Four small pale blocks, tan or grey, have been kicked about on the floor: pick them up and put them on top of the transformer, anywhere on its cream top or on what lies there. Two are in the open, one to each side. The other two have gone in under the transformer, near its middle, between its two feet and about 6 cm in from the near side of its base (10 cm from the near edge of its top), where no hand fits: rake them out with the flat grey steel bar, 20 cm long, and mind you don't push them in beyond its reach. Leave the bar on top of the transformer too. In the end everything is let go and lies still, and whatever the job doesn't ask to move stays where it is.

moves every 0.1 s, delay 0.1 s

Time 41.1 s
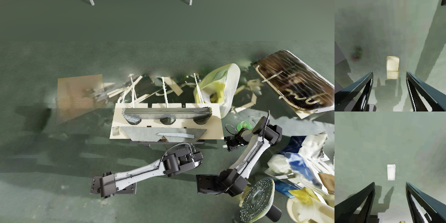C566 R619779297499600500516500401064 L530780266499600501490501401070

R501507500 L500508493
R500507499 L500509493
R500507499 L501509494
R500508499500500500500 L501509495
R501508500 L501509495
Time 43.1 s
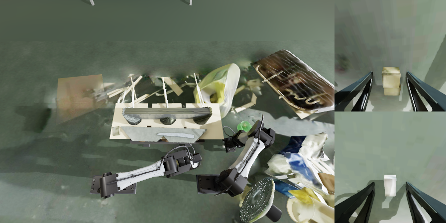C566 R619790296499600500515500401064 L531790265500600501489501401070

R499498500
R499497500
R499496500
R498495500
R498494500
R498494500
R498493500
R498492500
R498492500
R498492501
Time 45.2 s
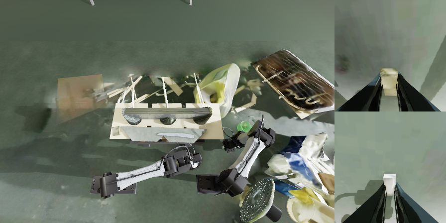C566 R618789294498600499515499401019 L531790265500600501489501401029

R515471518504499497490 L513471504501500497490
R511450517503498497490 L505451504501502496490
R506433514502498498490 L506432507502505493490
R497425510501496500490 L500420508503508492490
R491425510500495500490 L492420509503511491490
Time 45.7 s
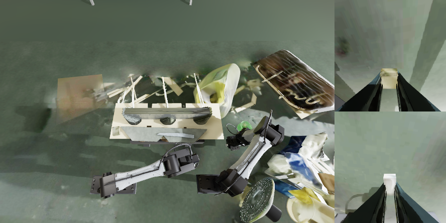C566 R620769297500600501515501401019 L524776263500600501485501401029

R483428508499493501490 L478423504504514494490
R479429507499493501490 L467426502505515497490
R480429506500493500490 L466424502506515498490
R481429506500493500490 L471421504507515498490
R481429506501493500490 L476419507507515498490
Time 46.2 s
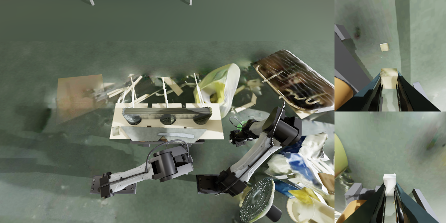C566 R612738298498600498523498403019 L507747259501600502467502406029

R480430506501493499490 L476418508508515498490
R479430505501493499490 L474419509507515499490
R478430505502493499490 L473420510506515500490
R478431504502494499490 L475420514505515499490
R477432503503494499490 L476420517504515498490
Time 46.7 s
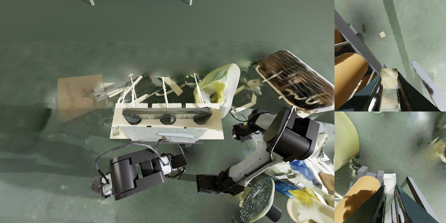C566 R604711299498600497531498405019 L495718258499600506452504413029

R475433502503493498490 L475421522503515497490
R473433502503493498490 L474423525503515497490
R467437502503493498490 L473427532502515497490
R465439506505494498490 L478428540503516496490
R459448511506494498490 L481439553501517496490
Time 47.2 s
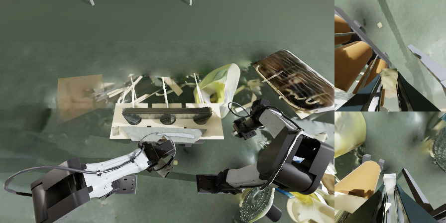C566 R589681296498600497542498409019 L479685267496600504440501420029

R454457511506495498490 L480451559499518497490
R450474509505496499490 L480468561498518498490
R451485507504497500490 L480481559498519498490
R461501504 L482492552497518498490
R470514499499500501490 L484497547497517497490
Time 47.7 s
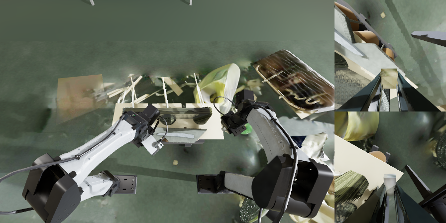C566 R569670299500600503551503414019 L469673292496600502430498429029

R483525496496502501490 L492508530498513497490
R492528497496502501490 L497518516499509497490
R496528497495501501490 L501519506500506497490
R497526495495500501490 L499520499499503498490
R497517497497499500490 L497513496
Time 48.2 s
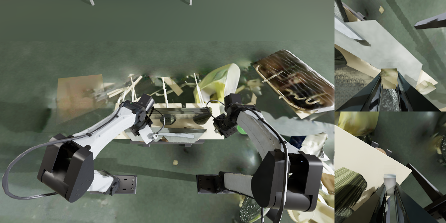C566 R566679298500600501549501413019 L467680300497600501422498437029

R497511497 L497506497
R497507498 L498502498
R498506499
R498506498 L498501499
R498506498 L498501499
R498506498
R498506499 L498501499
R498506499 L498501499
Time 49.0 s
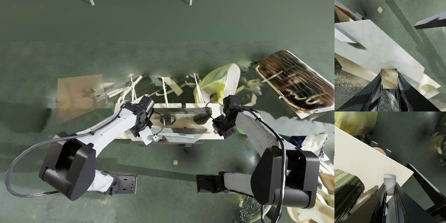C566 R566681298500600501549501413019 L467681299497600500422498438029

R499505499
R499504499
R499504499
R499504499
R499504499
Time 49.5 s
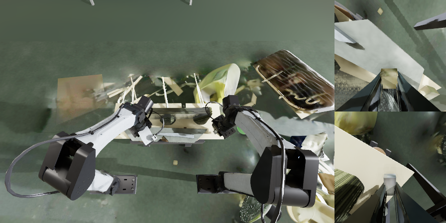C566 R565681298500600500549501413019 L467682299498600499422498437029

R499504499
R499503499
R499502499
hold
R500504500
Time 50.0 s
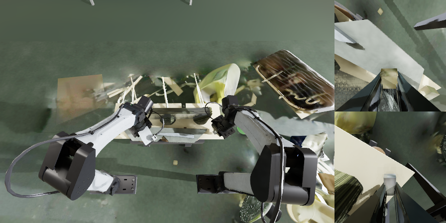C566 R565682298500600499550500413019 L467682299499600499422498437029

R500507500
R500507499
R500507498
R500507499
R500507499
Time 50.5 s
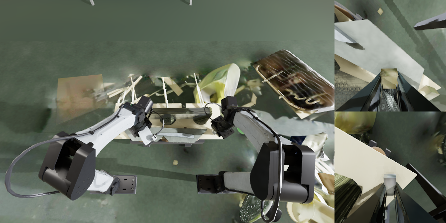C566 R565684298500600500550500413019 L467682299499600499422498437029

R500507499
R500508499
R500507499
R500500500
hold
R500499500
hold
R500499501500500500530 L500499500500500500530
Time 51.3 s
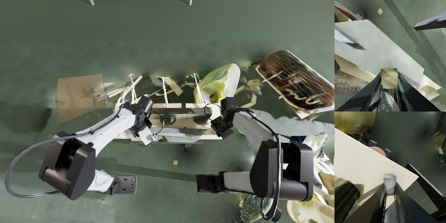C566 R565685298500600500550500413019 L467682299499600499422498437029

R500499501500500500530 L500499500500500500530
R500499500500500500523 L500499500500500500525
hold
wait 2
R500491501501500500500 L501481501502500499500
R500483502503500500500 L501464502503500498500
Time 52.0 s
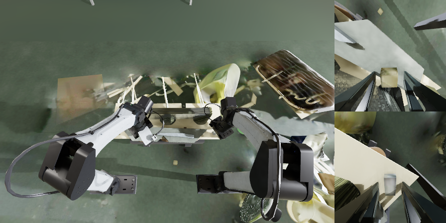C566 R565685298500600500550500413047 L466681298498600499422498437058

R500470504504500500500 L515464481506498497500
R501458507506500500500 L531474463510496495500
R501452512507500500500 L538497437507493496500
R501453513508500500500 L537515427503490498500
R501458508506500500500 L532535435501486501500
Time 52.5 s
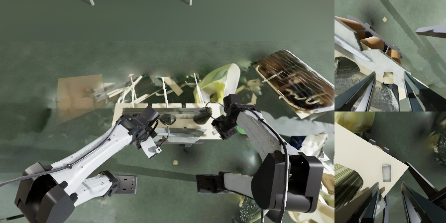C566 R565674296500600498550499413047 L477673280505600508421508440058

R501462504506500500500 L528548443500483504500
R501467499505500499500 L525562455500480505518
R501470496505500499500 L523571463500478506518
R501473497504500499500 L518578474500477506508
R501474501504500500500 L514581482500477506500
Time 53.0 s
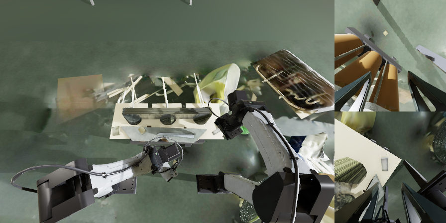C566 R565665292500600498550498413047 L493697261505599509430510429076

R501477504503500500500 L511583491499477505500
R501478506 L510583495498478505500
R501482507503500500500 L515581501497479503500
R501486507504500500500 L526579504498479501500
R501489506503500500500 L531577506497480499500
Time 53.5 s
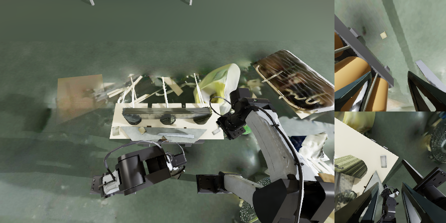C566 R565660292500600497550498413047 L500732261500600507451506413076

R501491505 L531576505496480499500
R501491505503500500500 L529571503496482500500
R501491505503500500500 L528567502496483500500
R501491505503500500500 L525559502496484500500
R501491505503500500500 L520555501496486501500
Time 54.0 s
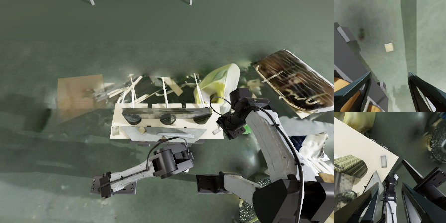C566 R565660292500600497550497413047 L515760264502600504470505405076

R500491505503500500500 L513548499496488502500
R500492505 L507544498496490502500
R500494503 L501537496496492503500
R500495502 L498533496497494503500
R500496502 L495523496498496503500
